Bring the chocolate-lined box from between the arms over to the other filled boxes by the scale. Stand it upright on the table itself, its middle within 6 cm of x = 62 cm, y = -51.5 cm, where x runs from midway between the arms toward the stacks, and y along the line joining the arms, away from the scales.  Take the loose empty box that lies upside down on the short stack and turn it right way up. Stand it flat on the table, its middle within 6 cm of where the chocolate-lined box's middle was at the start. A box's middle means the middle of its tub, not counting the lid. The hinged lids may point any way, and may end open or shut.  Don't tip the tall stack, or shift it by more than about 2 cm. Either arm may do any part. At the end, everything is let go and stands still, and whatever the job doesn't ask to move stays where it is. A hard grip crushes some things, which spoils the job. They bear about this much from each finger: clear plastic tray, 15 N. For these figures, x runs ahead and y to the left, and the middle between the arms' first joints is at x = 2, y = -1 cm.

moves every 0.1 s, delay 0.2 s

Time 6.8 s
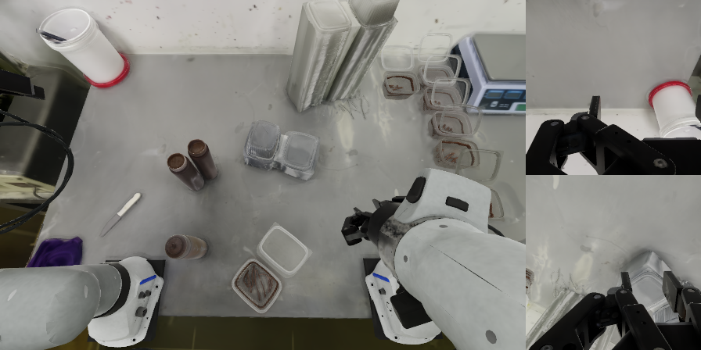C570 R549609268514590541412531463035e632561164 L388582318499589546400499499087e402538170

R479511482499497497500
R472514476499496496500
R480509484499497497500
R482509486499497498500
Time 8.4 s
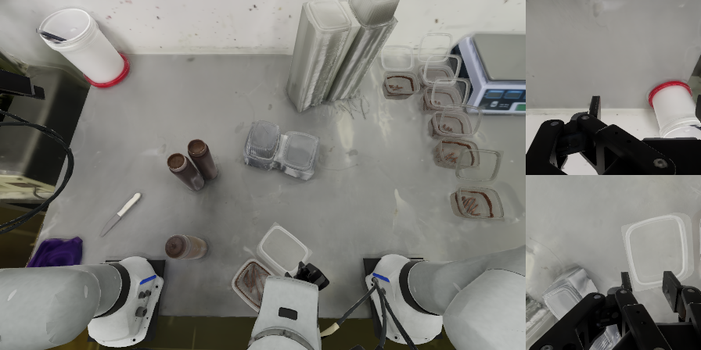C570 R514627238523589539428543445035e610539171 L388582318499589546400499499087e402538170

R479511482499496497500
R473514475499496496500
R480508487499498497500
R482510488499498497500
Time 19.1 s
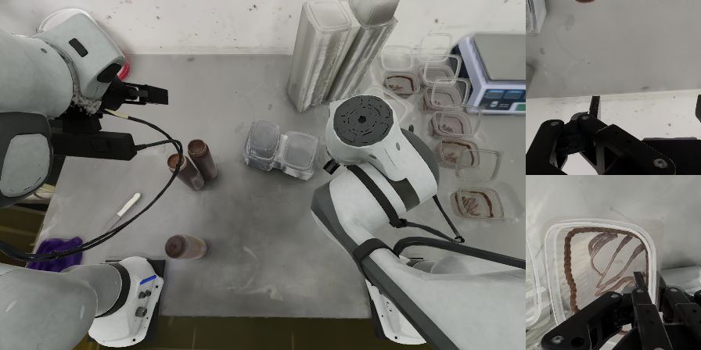C570 R559637317528591530438541433011e573522198 L441595328504581558400498509087e401528180

R516500514 L517504505501501500500
R523499514500498500500 L523504505503501500500
R534500520 L530508507503501500500
R522501514 L518505506
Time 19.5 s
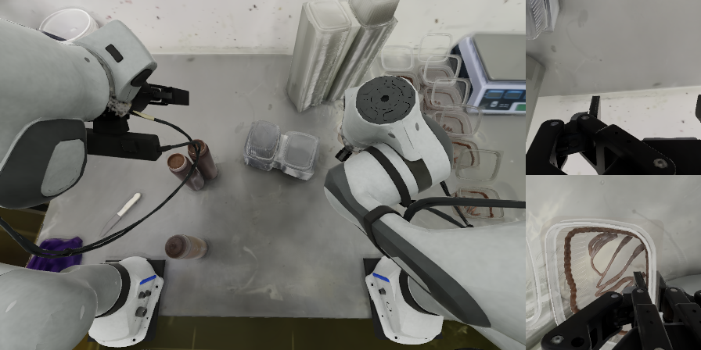C570 R568638324528591530439541433011e572520204 L450597330505580560401498511087e403524185

R519500512501498500500 L516504506501501500500
R525499511501497499500 L521505504502501500500
R536500515 L528509505503502500500
R524501512500498501500 L518505506
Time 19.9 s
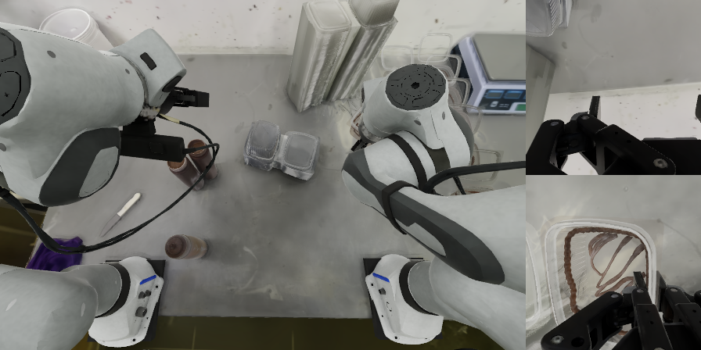C570 R578638329527591531440541431011e572518210 L459600332507578562401498513087e408522190

R521500512 L517506504502501500500
R527500512500498500500 L522509502503501500500
R536501515500497499500 L529513502504502500500
R523502512 L518509503
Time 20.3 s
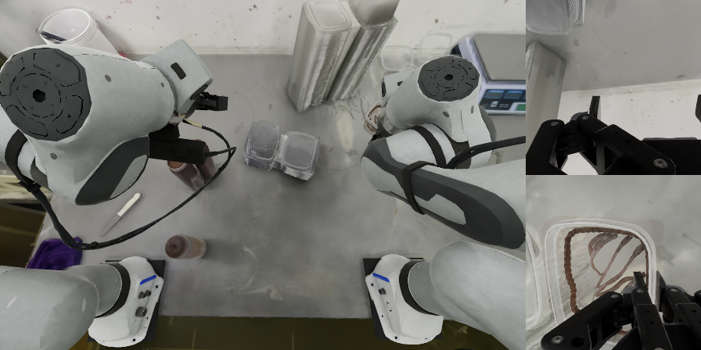C570 R590639333526591531442541430011e574516217 L468603332508576564401498515087e413520194

R521500511501498500500 L517508501502501500500
R526499512 L522511499503502500500
R536500516501498500500 L528517498504503500500
R524502513 L518512501503502500500
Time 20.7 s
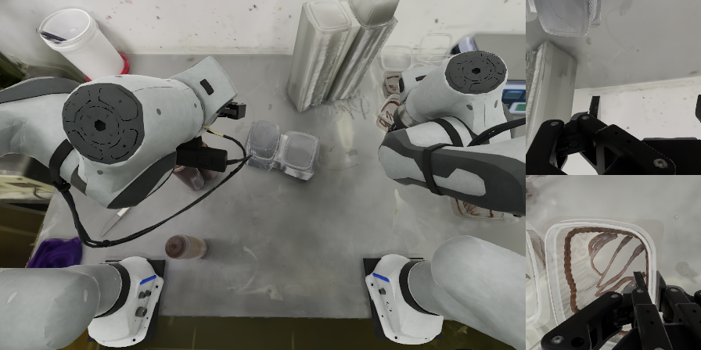C570 R601639338526591532444541428011e576514224 L477607332510574567402497518087e419519197

R522501512500497501500 L519511501503502500500
R526500512500496500500 L524514498504502500500
R535501516500496500500 L529520497504502500500
R531505517500493500500 L525523500504502501500
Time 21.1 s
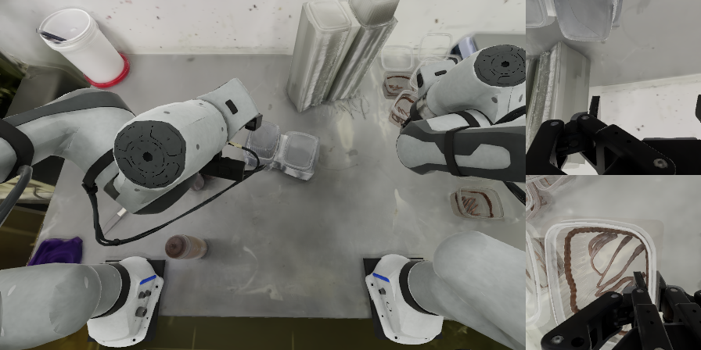C570 R612640343524591533447541426011e582513233 L486613331512570570402496521087e428521199

R525506515500491500500 L523525501504503500500
R519505511501493500500 L518522500504502500500
R514507510501490500500 L513524501503501500500
R510508511501486500500 L512528501502501500500
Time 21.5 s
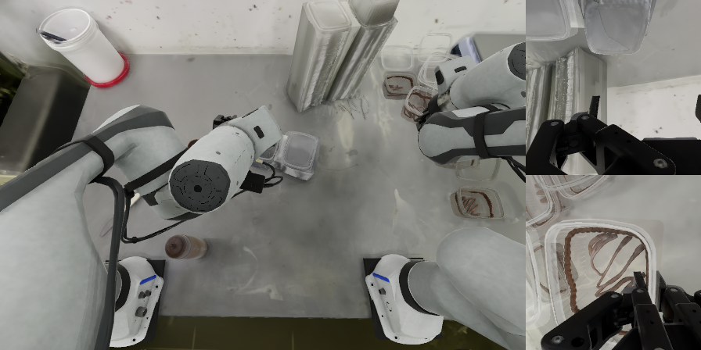C570 R624643349519591536457541420011e593512243 L496624330514567573403494525087e443527201

R509508508500489501500 L510527502
R510509510500487500500 L506525504502501499500
R507510511500483499500 L507526502
R510516512501482501500 L505524501502501500500
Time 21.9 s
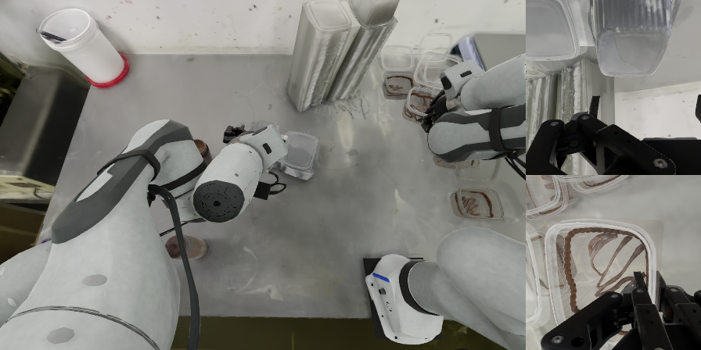C570 R627647351513592538471540413011e602513249 L499633331516565574404494526087e452533203

R512518511501483501500 L504515503
R509521510501486501500 L503504501
R507524507501489501500 L502501501
R502521506501494501500
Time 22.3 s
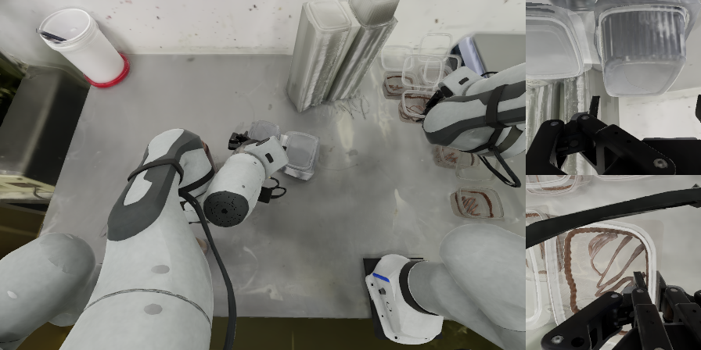C570 R630654355504591540492540409011e611516256 L500641331516564575404493527087e459538204

R502513504
R501510503
R500513502
R502512503
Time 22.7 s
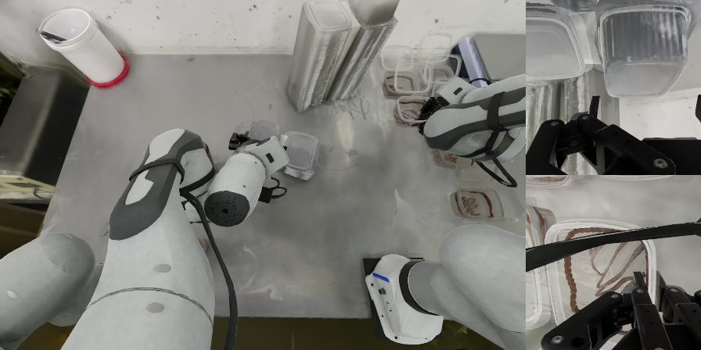C570 R630662356501591541497541409011e620520263 L500641331516564575404493527087e459538204

R504508502500499499500
R502504502
R501504502
R501505502
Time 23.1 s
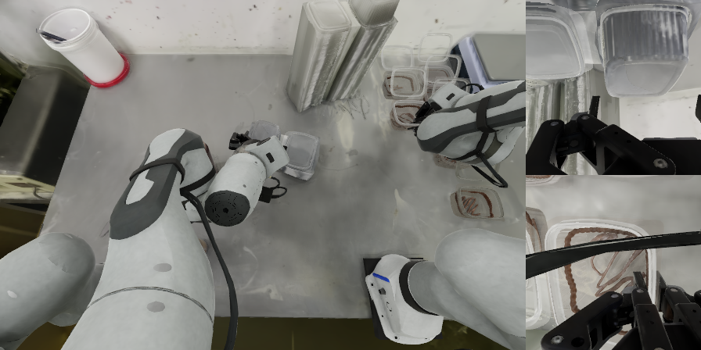C570 R631666356501592540498540409011e621522267 L500641331516564575404493527087e459538204

R501507502
R502505502
R502502502
R501499502
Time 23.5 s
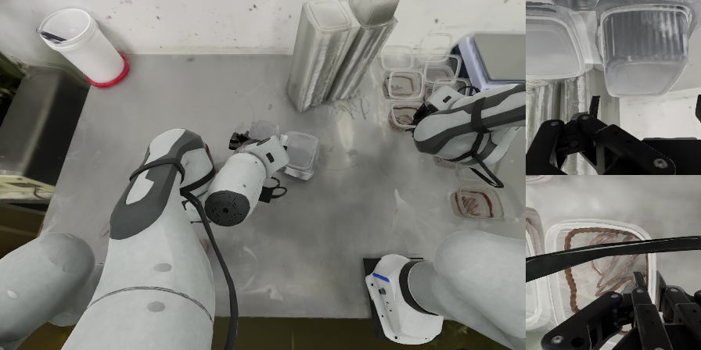C570 R631669356501591540498540409011e621523269 L500640331516564575404493527087e459538204

R501498502
R502499502
R502499502
hold
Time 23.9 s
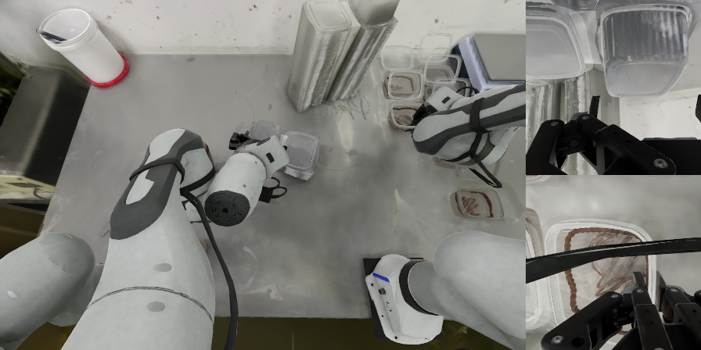C570 R631669356501591541498541409011e621524270 L500640331516564575404493527087e459538204

hold
hold
hold
hold
